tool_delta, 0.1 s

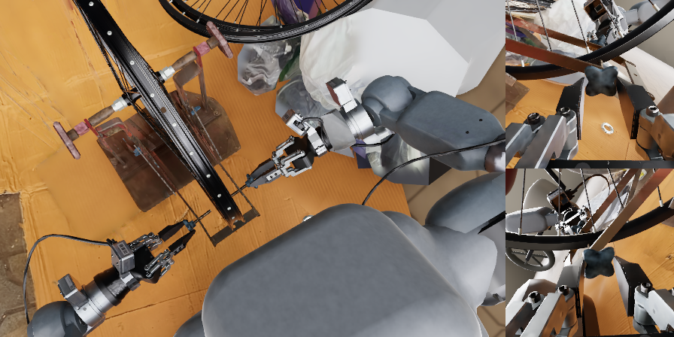R 2 1218 175, -86 13 -50, -19 81 55, 27. L -126 1219 81, 79 4 62, 57 -45 -69, 27. Camera 1428, 0 99 16, 100 0 0

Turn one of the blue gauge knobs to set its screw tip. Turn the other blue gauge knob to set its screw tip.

R498501500499499549496 L502501499500500549492
